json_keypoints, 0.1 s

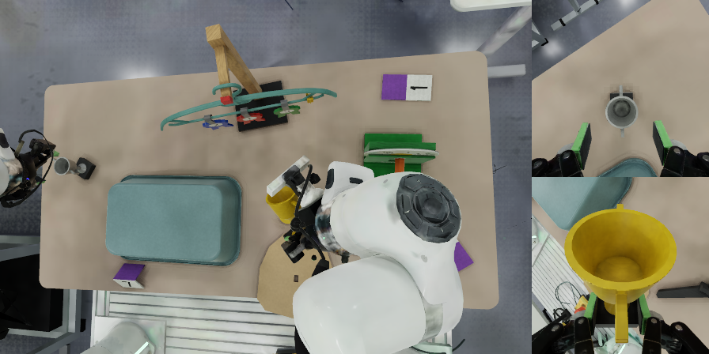R 397 -153 212, -17 45 -88, 59 -67 -45, 47. L 532 472 146, 16 30 -94, 87 -49 0, 70. Camera 467 -210 860, 5 19 -98, 1 -98 -19
{"right": {"points": [416.9, -206.7, 316.9, 377.3, -130.6, 226.6, 416.8, -175.2, 196.4]}, "left": {"points": [511.9, 436.1, 259.0, 570.9, 449.6, 145.9, 492.4, 494.1, 146.4]}}

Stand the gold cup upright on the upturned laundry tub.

{"right": {"points": [415.1, -190.7, 314.2, 388.1, -124.5, 216.9, 404.8, -141.3, 204.6]}, "left": {"points": [511.9, 436.0, 258.8, 571.1, 449.6, 145.8, 492.1, 494.2, 146.3]}}
